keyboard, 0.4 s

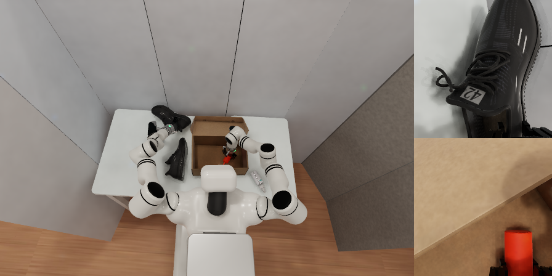R 155 1306 565, 2 100 9, 84 3 -54, 35. L -163 1244 778, 27 61 74, 18 -79 58, 28. Camera 1329, 1 88 47, 100 -2 0

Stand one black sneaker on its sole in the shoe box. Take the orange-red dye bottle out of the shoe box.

R> r27 q1 x10 L> r15 s1 x28
